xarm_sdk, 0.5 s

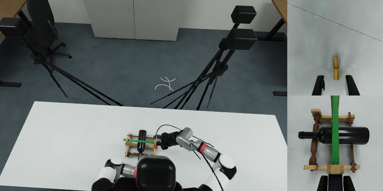R 352 -79 191, 2 69 -72, 100 -3 0, 23. L 101 -58 28, -7 16 -98, 92 39 0, 28. Camera 72 29 1395, 50 2 -87, 7 -100 1
right.set_servo_cartesian([352.1, -79.2, 191.5, 180.0, -44.0, 88.1])
right.set_gripper_position(395)
left.set_servo_cartesian([101.1, -57.8, 28.3, 179.9, -10.0, 113.0])
left.set_gripper_position(471)

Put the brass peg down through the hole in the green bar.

right.set_servo_cartesian([352.3, -78.9, 191.4, 180.0, -44.0, 88.2])
right.set_gripper_position(0)
left.set_servo_cartesian([100.4, -56.6, 22.0, 179.9, -10.0, 113.0])
left.set_gripper_position(460)
